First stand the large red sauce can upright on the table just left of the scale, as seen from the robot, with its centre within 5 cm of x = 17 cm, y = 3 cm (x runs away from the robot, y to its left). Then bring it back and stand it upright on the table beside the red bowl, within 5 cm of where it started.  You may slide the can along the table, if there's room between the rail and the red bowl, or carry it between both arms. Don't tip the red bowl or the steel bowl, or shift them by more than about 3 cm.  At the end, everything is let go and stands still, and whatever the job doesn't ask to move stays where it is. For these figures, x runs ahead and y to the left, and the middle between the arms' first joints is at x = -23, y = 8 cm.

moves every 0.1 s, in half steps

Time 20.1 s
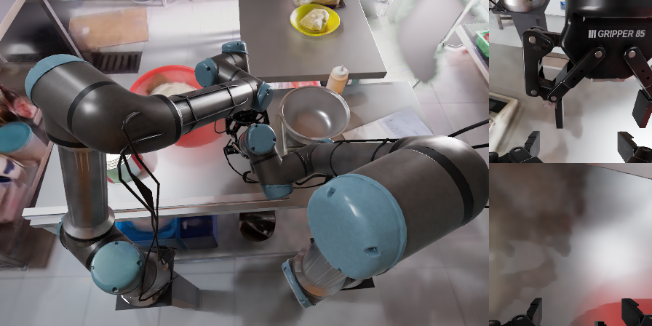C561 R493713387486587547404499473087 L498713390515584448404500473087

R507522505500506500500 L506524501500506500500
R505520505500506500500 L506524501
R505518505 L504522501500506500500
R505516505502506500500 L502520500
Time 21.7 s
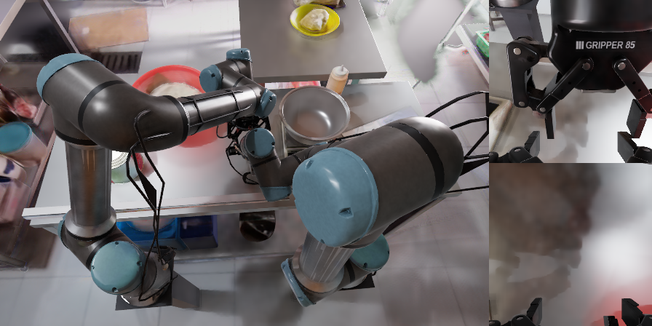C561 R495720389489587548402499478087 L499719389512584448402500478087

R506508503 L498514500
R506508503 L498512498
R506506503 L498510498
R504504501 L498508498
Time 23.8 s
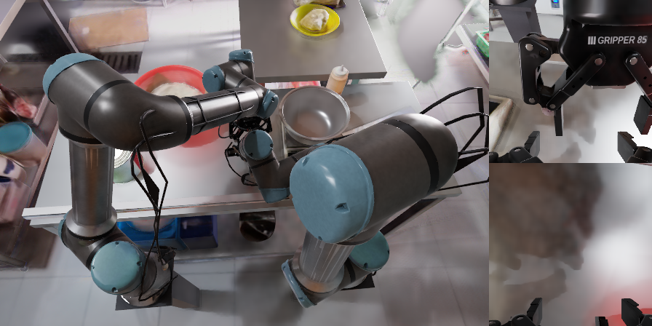C561 R494721389489587548402499479087 L500721390511584448402500480087

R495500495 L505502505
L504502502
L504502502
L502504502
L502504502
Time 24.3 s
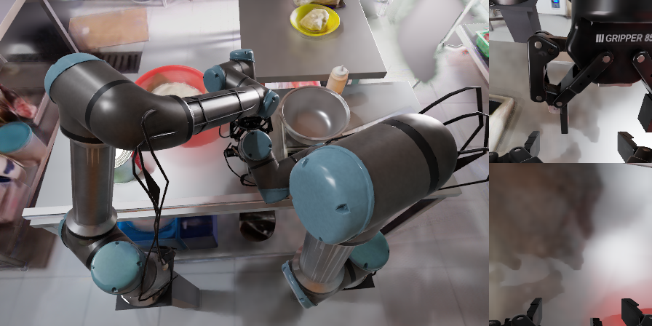C561 R494721388489587548402499479087 L501721390511584448402500480087

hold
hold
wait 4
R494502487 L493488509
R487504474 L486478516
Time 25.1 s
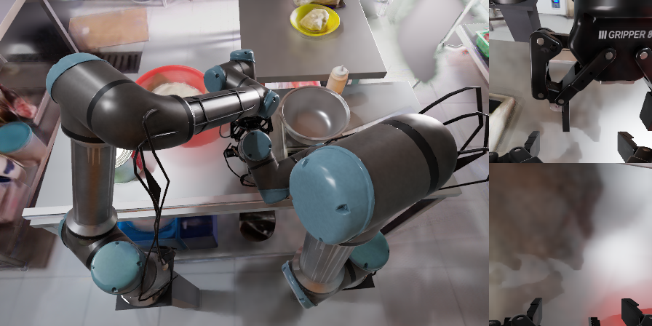C561 R494721388489587548402499479087 L501721390511584448402500480087

R467504458500498500500 L459462519500496500500
R448502445500494500500 L437450518500492500500
R421496438500484500500 L402438508502482500500
R402492433500476500500 L373430496502472500500
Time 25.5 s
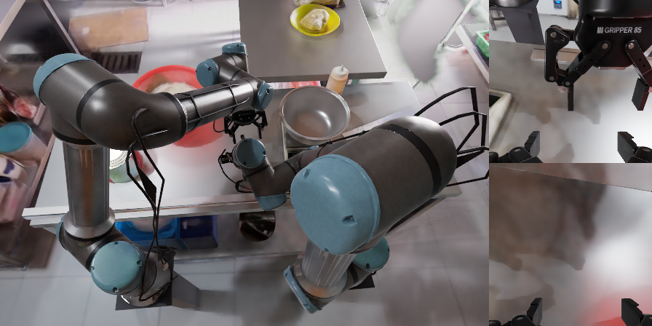C561 R488721382488587548403499476087 L494716393513584448403501476087

R383486437500468500500 L345430480500464500500
R373482440500462500500 L329428468500456502500
R368480447500458500500 L317432461500452500500
R365478453500456500500 L310436456500448500500
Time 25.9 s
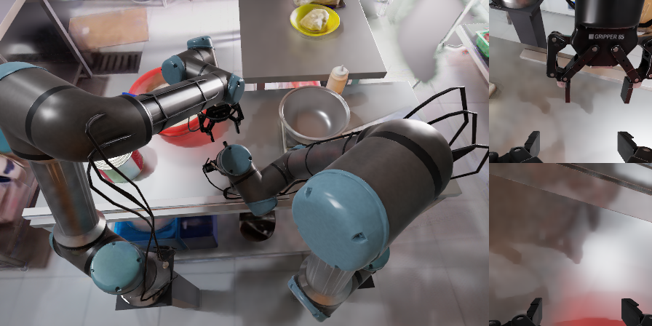C561 R474719375481587545407499462087 L475707390521585451408500460087

R368476461500454500500 L306442453500446500500
R369476465500452500500 L302446453500444500500
R373476472500450500500 L302452455500444500500
R376476476500448500500 L300456457500442500500
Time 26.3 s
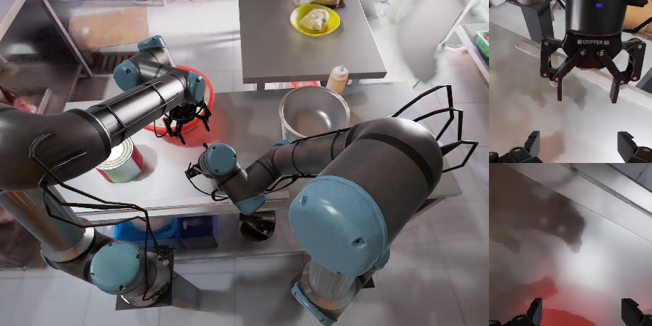C561 R458716370473587541416499445087 L451701385532585458420500440087

R379478483500448500500 L298462458500442500500
R383478487500446500500 L297466462500440500500
R386480494500446500500 L296472468500438500500
R389482498500446500500 L294478472500436500500
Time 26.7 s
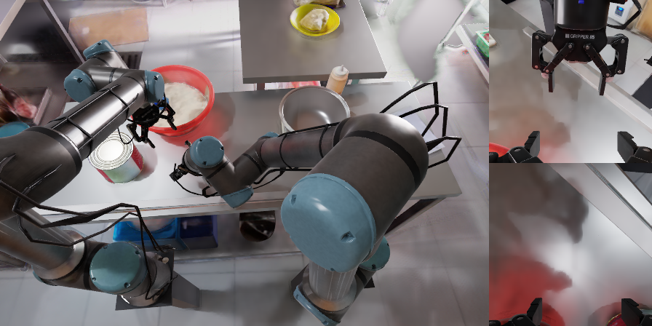C561 R444713369464587534431500428087 L427696382542585467437501422087

R393484503500444500500 L293486478500436500500
R396484507500444500500 L292492484500436500500
R398486513500444500500 L291500492498436500500
R399486517500444500500 L290508500498436500500
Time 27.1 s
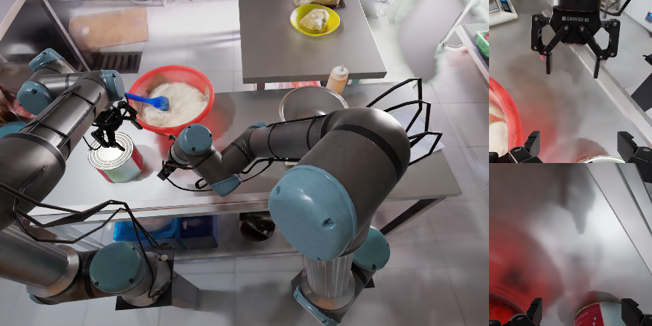C561 R433711369458587526447500415087 L405695380548585477457501410087

R398488525500446500500 L293520510500440500500
R396488529500450500500 L294532518500442500500
R391486531500462500500 L306542520500456500500
R387486530500474500500 L318552521500468500500
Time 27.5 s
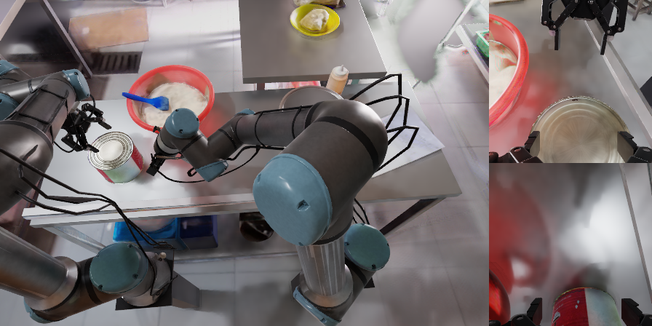C561 R419709373453587516468500405087 L378698382553585491482500402087

R388484524500484500500 L345554515500482500500
R391482518500490500500 L368554509500490500500
R408486513 L401544504
R425488507 L426534499
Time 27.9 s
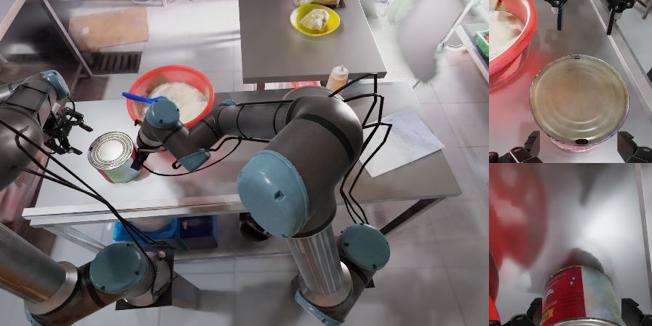C561 R406707375452587513473500404087 L361705384553585494488500401087

R449492504 L454522498
R467496502 L472514496
R482500502 L486508498
R492502501 L492504497
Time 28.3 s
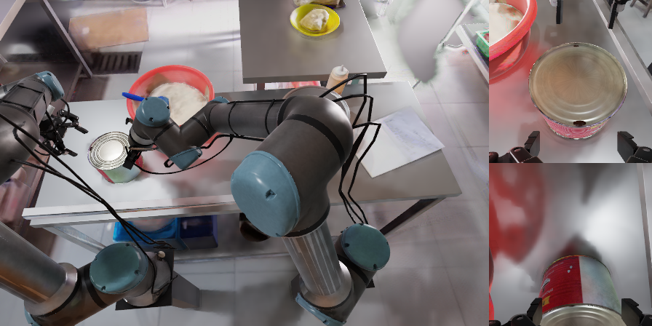C561 R401706376452587513473500404087 L357707384553585494489500401087

R496502501 L496502498
hold
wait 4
R500512500 L502510500
R500522500 L504522501
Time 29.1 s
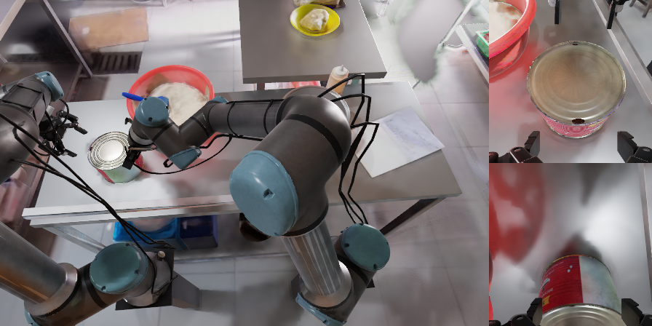C561 R401707376453587513473500404087 L357707383553585494489500401087

R500544500 L508544501
R500560500 L510562501
R498576502 L514576500
R496584501 L516586500
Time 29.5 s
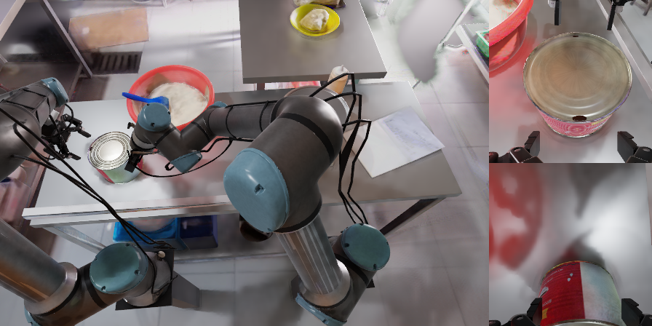C561 R401713376453587513473500404087 L357713383553585494489500401087

R492582503 L520584499
R490578503 L524580499
R490560503 L529560498
R492542503 L533542498
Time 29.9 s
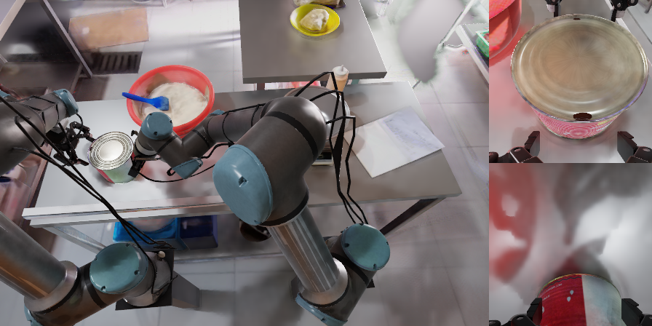C561 R400722376453587513473500404087 L359722383553585494489500401087

R494524501 L527526497
R496512501 L520514499
R498506502 L512508500
R498502500 L508504501
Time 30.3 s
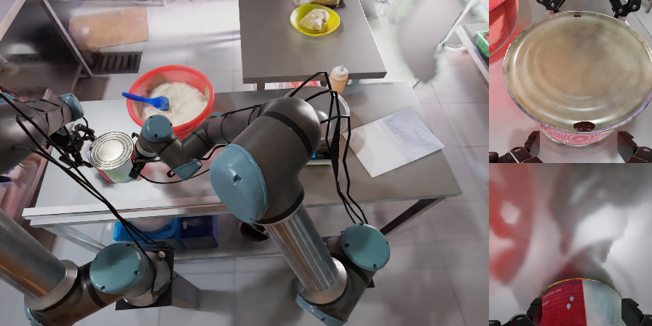C561 R399725377453587513473500404087 L362725383553585494489500401087

L504502501
hold
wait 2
R506498499 L508500497
R510498497 L519500496
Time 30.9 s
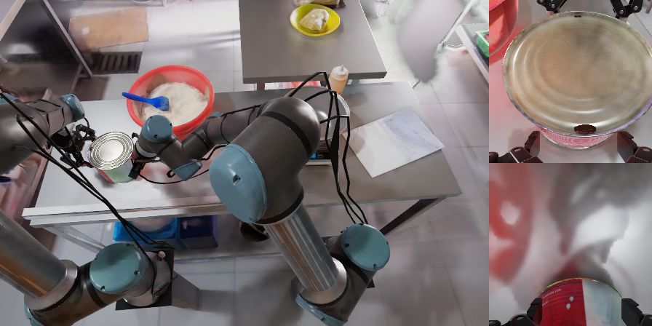C561 R399725376453587513473500404087 L363725383553585494489500401087

R525498491 L532498490
R538498487 L542498487
R554496485 L557498481500498500500
R565496480 L566498476
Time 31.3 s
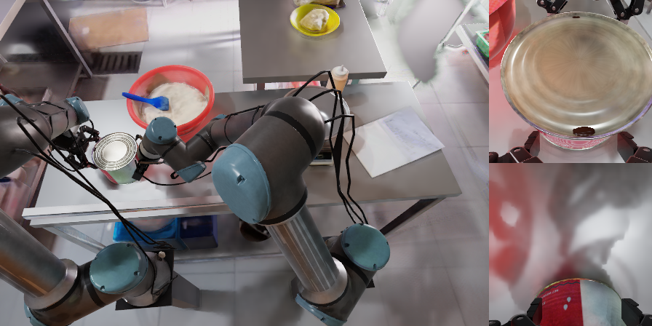C561 R402725375453587513473500404087 L367725382553585494489500401087

R575496479 L574500473500494500500
R579496478500498502500 L578500472500494500500
R583496478500496502500 L580500470500492500500
R583496478 L582500470500492500500
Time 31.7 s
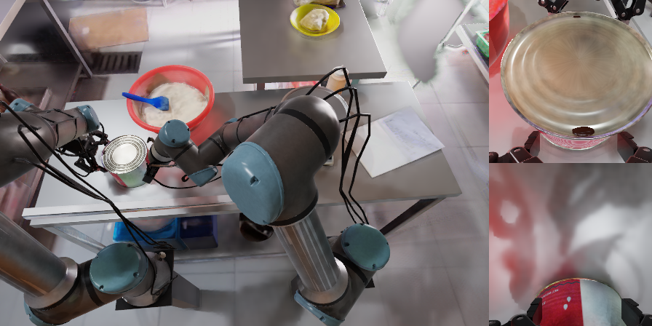C561 R412725372452587513474499404087 L377725378553585496491500400087

R585496481500494500500 L582500470500490500500
R585496483500492500500 L582500470500490500500
R587496485500492500500 L584498472500488500500
R587496485500490500500 L584500472500488500500
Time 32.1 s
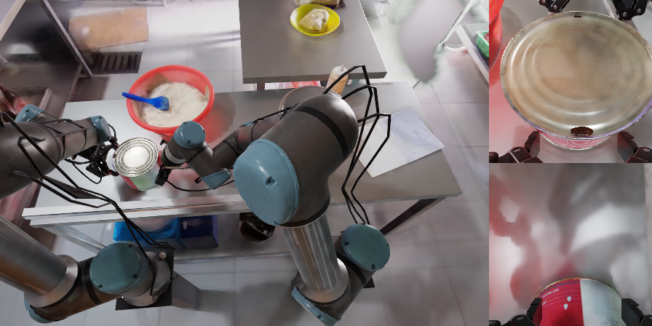C561 R422725370452587511476499403087 L387725375553585498496500400087

R586496487500490500500 L584498472500486500500
R586496489500490500500 L584498474500486500500
R586498491502490500500 L584498476500484500500
R586498493502490500500 L585500479500484500500
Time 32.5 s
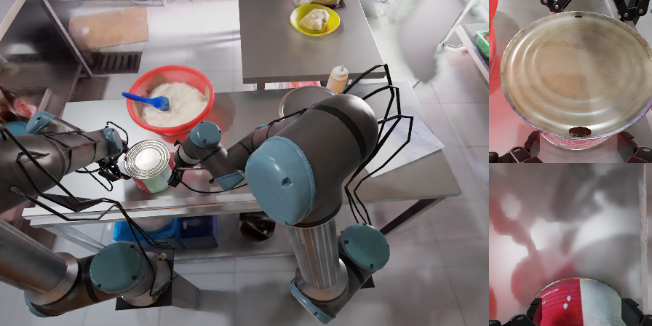C561 R431725369452587509480499402087 L396725372553585501501500400087

R587498497502490502500 L585500483500484500500
R587498501500490502500 L587500485500484500500
R588496503500490502500 L586500489500484500500
R588496507500490500500 L588500491500484500500
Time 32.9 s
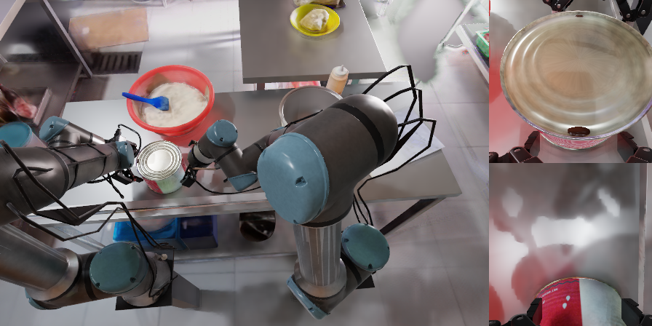C561 R443725369451587507485500401087 L407725370553585505508500400087

R588498509500490500500 L587498495500484500500
R587498513500492500500 L587498499500484500500
R587498517500492500500 L586498503500484500500
R586498519500492500500 L586498505500484500500
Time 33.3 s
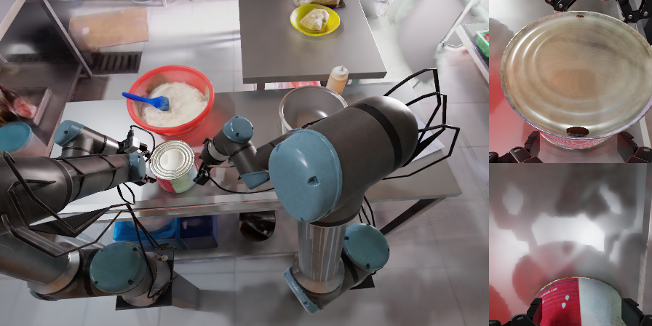C561 R453725371451587506488500401087 L418725370552585508515500401087

R586498521500492500500 L584500509500484500500
R586498523500492500500 L583500513500484500500
R586498525 L585500515500484500500
R586500525 L585500517500486500500
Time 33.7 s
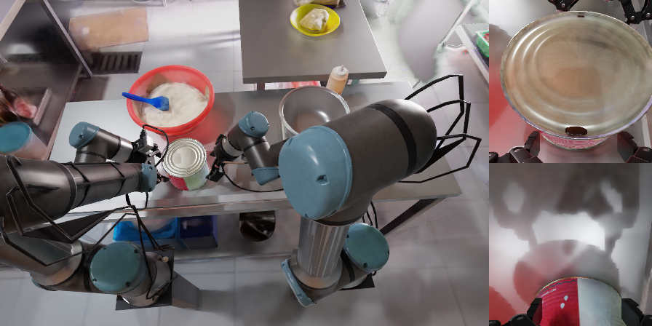C561 R463725373451587504491500400087 L428725371552585512522500402087

R586500525 L584500519500488500500
R584500523500502500500 L584500521500488500500
R584498521500506500500 L584500521500490500500
R585498517500510500500 L584500523500492500500
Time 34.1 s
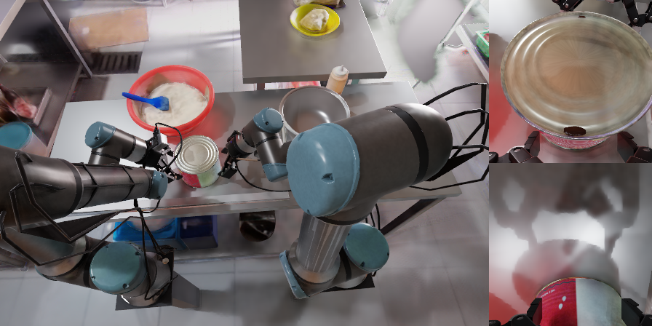C561 R473725376451587504491500400087 L438725373551585514526500404087

R585498513500514500500 L584502523
R583498511500518500500 L586502523
R584500507500520500500 L586500523
R584500505500522500500 L586500525
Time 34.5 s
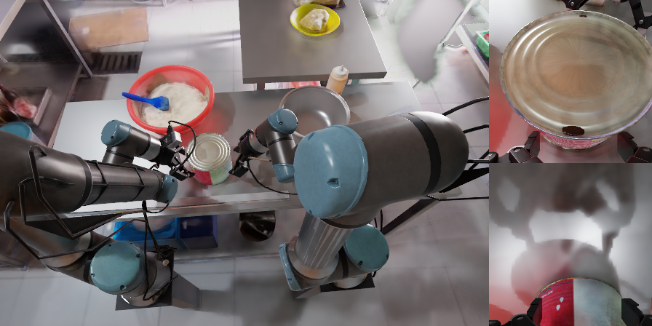C561 R482725378451587507485500401087 L447725375551585515528500404087

R582500502500522502500 L586500523502504500500
R583498500500522502500 L586500523502506500500
R583498498500522502500 L586500523500510500500
R583498496500522500500 L586500523500512500500
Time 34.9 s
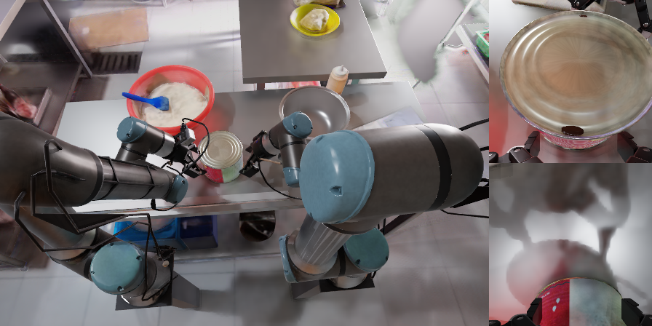C561 R494725378452587512475500403087 L458725378551585514526500403087

R583500494500522500500 L588500523500514500500
R584500492500524500500 L588500521500516500500
R578500492500522500500 L580500518500516500500
R570500491500520500500 L574500517500518500500
